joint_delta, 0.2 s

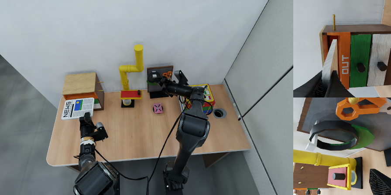R joints -26 104 -67 79 63 -45, 439 -131 192, 61 69 -39, 1 -50 -87, 99. L joints 40 69 -6 40 -60 71, 285 244 186, 99 14 -9, -9 0 -100, 8. Camera -118 -34 916, 55 -2 -83, -7 -100 -2

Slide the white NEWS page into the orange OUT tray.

R500500500500500500501 L484528495472480525492
